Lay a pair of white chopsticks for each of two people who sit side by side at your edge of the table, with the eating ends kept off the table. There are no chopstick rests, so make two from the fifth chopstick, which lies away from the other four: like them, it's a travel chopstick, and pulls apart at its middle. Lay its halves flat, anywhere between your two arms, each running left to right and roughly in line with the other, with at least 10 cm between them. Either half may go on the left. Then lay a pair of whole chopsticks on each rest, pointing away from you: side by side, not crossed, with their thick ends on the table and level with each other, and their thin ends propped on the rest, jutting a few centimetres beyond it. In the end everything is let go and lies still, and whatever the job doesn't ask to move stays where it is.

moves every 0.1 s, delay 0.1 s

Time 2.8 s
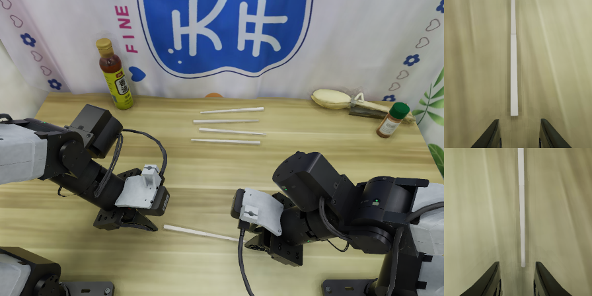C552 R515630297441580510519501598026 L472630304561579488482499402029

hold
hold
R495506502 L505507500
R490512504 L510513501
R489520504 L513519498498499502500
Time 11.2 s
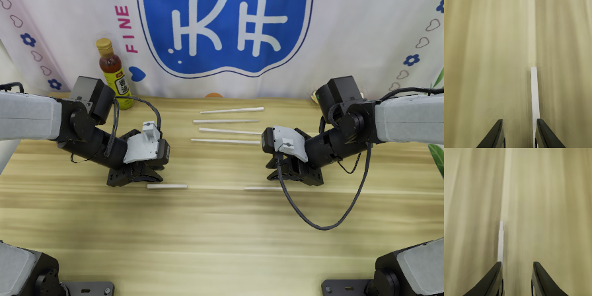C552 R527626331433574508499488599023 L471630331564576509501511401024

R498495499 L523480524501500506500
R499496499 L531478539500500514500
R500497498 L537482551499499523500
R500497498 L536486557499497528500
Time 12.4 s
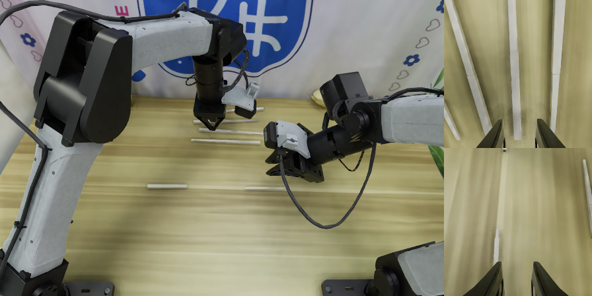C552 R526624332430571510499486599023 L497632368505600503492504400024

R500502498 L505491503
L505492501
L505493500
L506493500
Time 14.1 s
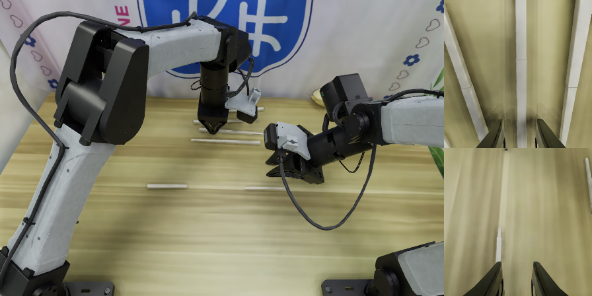C552 R526624331430571509499487599023 L497637368499600500493500400024

L498512498497500501500
L498512497497500501476
L498512497497500500476
L498512496497500501494
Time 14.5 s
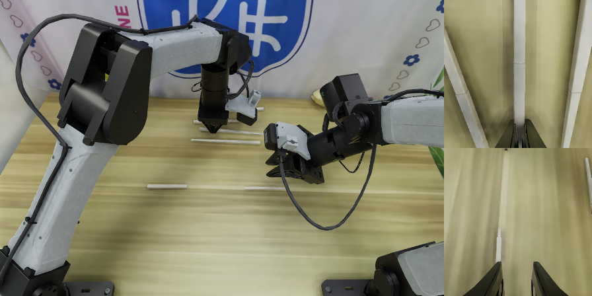C552 R526624331430571509499487599023 L497638368499600500493500400006

L497512496496500501500
L497512496496500501500
L498512496497500500500
L499502498499500499496
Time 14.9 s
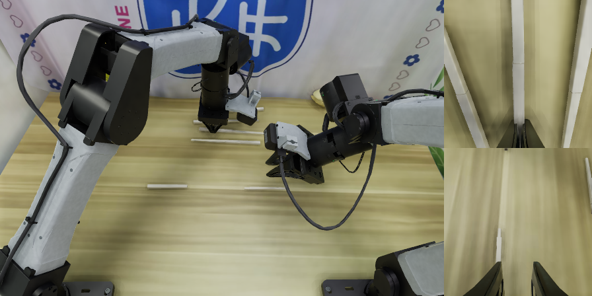C552 R526624331430571509499487599023 L497638368499600500493500400005

L500492498500501498496
L501484499502501497496
L502477501504500496496
L503472501505500495496
L503467502506500495496
L503468504506500495496
L503468505506500495496
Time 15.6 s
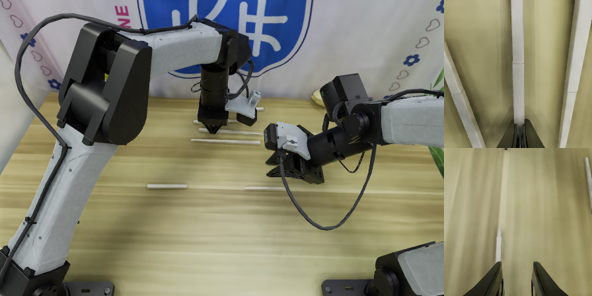C552 R527624331431571509499487599023 L497638367499600499493499400005

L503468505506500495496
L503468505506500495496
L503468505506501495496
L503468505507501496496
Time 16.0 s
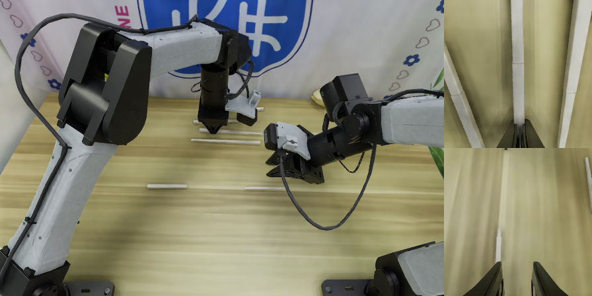C552 R527624331431571509499487599023 L497638367499600499493499400005

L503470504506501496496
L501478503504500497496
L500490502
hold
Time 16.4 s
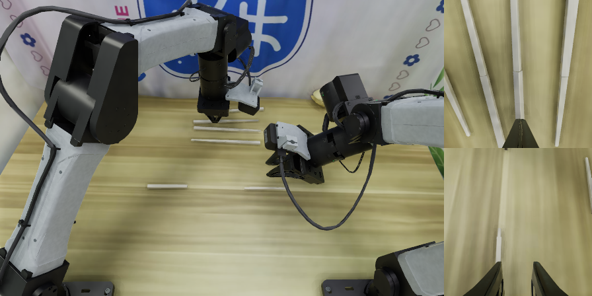C552 R527624331431571509499487599023 L498630369504600505493505400000

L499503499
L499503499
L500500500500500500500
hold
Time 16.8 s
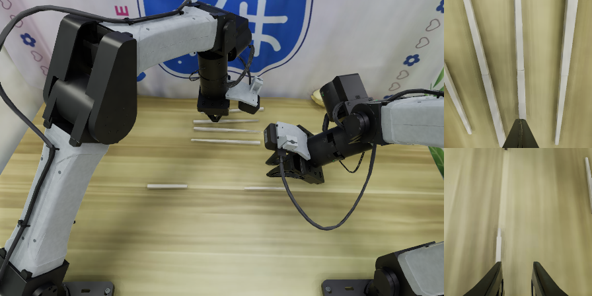C552 R527624331431571509499487599023 L498629369504600505493505400000

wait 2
L494502503500498500522
L489503507500497500522
L489508506499497501514
L491511505498498501500
L494518501497499502500
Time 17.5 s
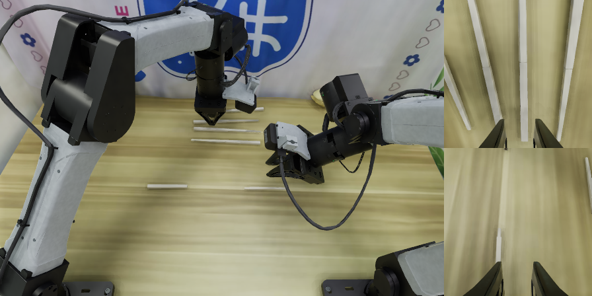C552 R527624331431571509499487599023 L496630369503600504495504400022

L496525499495499503500
L495530497494499504500
L495535497493499504500
L495532497494499504500
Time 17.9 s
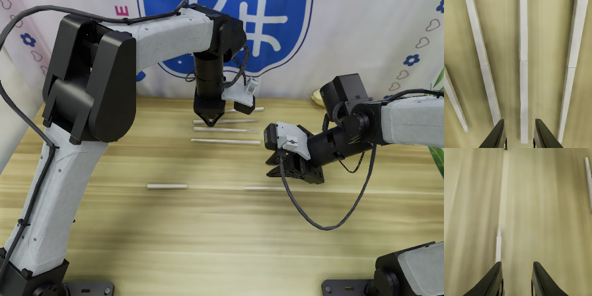C552 R527624331431571509500487599023 L496632369502600503495503400022

L495528498495499503500
L496522499496499503500
L496521499496499502500
L496520499496499502500
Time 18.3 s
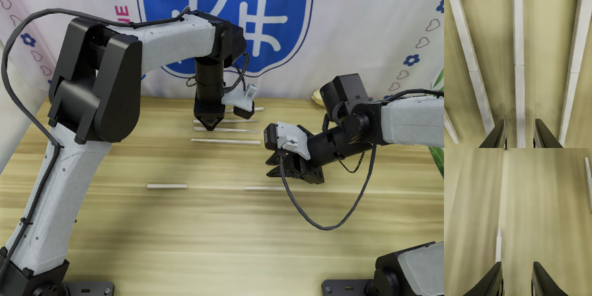C552 R527624331431571509500487599023 L496635369501600501495501400022

L496519499497499502500
L496519499497499502500
L496519499497499502500
L496517500497499502500
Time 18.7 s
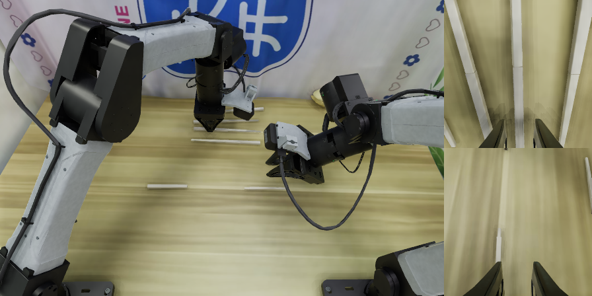C552 R527624331431571509500487599023 L495636369501600500495500400022

L497511500
L499506501
L499506500
L499506500
L499506500
L499506500
L498506500
L498506500
L498506500
L499506500
L499506500
L499506500499500501479
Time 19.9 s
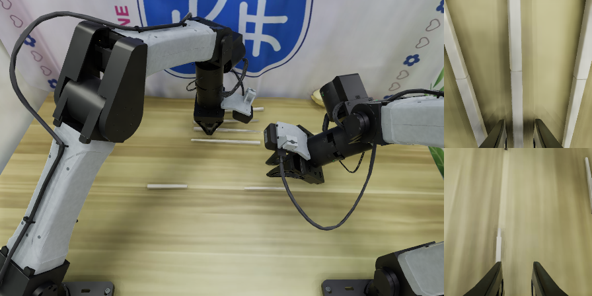C552 R527624331431571509500487599023 L495638368500600498496498400022

L499506500499500501479
L499506499499500501495
L499506499
L499505499
L499505499
L500500500500500500496
L500494502502500500496
L501486503503500499496
L502479504505500498496
L503473505506500497496
L503468506507500496496
L503468506507500496496
L503468506507500496496
L503469506507500496496
L503469506507500496496
L503469505507500496496
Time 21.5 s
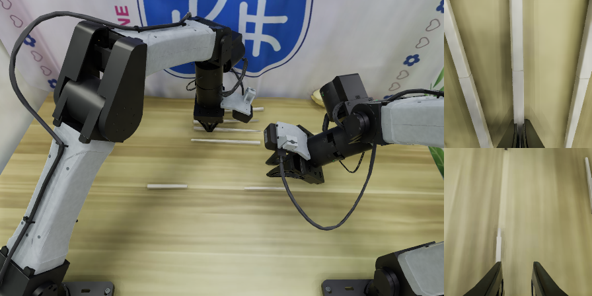C552 R527624331431571509500487599023 L495638369500600499496499400005

L503473505506500497496
L502482504504500498496
L501493502
hold
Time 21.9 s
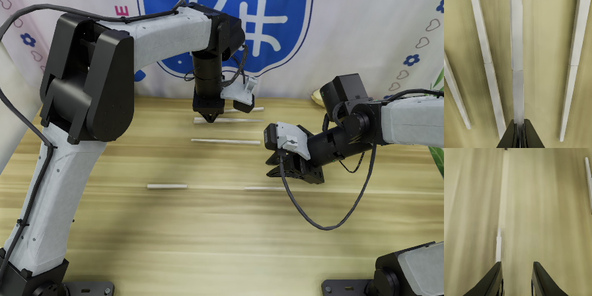C552 R527624331431571509500487599023 L496630370504600504496504400005

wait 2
L498494497
L497489492
L490482475500491500496
L484478458499482499496
L480484444498466498496
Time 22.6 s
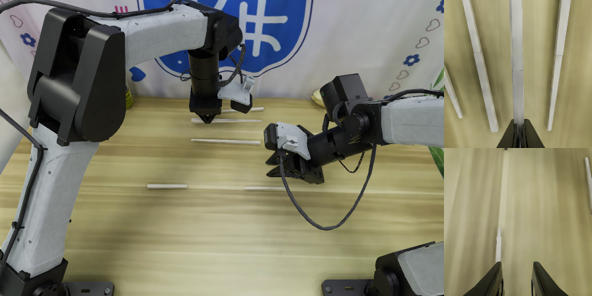C552 R527624331431571509500487599023 L493627366503600503500503400005

L480493436498453497496
L479503429496444497496
L478507427494439498496
R498499505499500496500 L477507428495436498496
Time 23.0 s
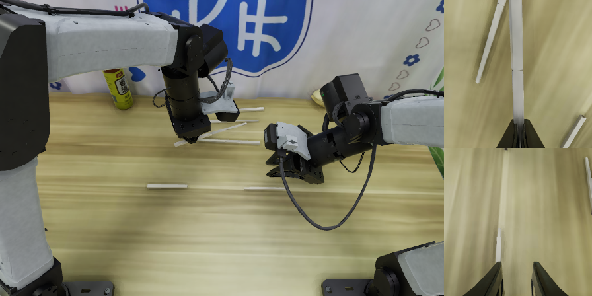C552 R527624331431571509500487599023 L485623345505600505541503409005

R496497510498501492500 L477507430496435498496
R490493526497504482500 L476507431497434499496
R484490541496506473500 L476508431497433500496
R481497555496509463500 L478518441498439501496
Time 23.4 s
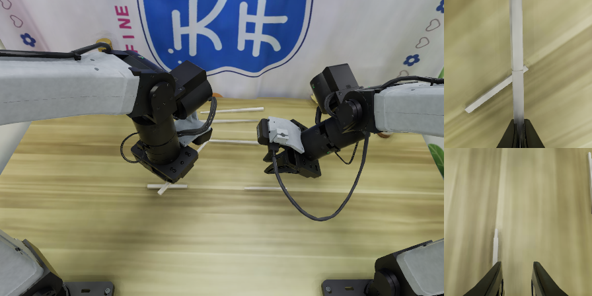C552 R524623334439579506498491600023 L478624320505600505585499447005

R481504564497511457500 L479528449498445502496
R485516562500511459500 L484536469498460503496
R490523557504511463500 L489537483498473503496
R498521541504509472500 L493530493499485504496
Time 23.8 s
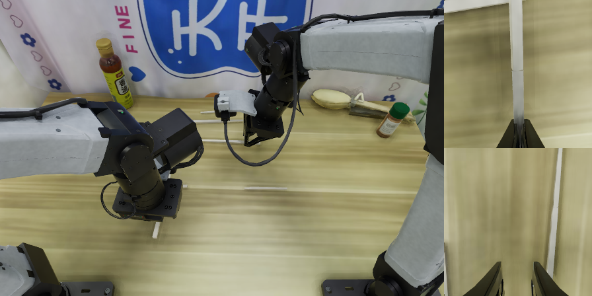C552 R515624351474596502500498600023 L474631305505600505600496492005

R500516530504507480500 L492526494498492505496
R502508519504505488500 L492520494498496506496
R501503512503503493500 L491515494498498506496
R500502506502501495500 L492511495498499506496
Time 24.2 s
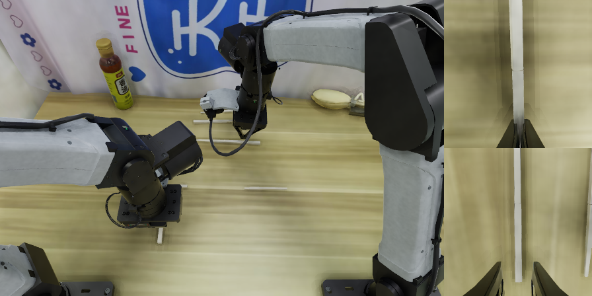C552 R515628359492600505506495600023 L474635305505600506600495501005

R498503504501500497500 L492511495498499505496
R497504503 L493511496498499505496
R497504502 L493511495498499505496
R498503502 L494508496499500504496
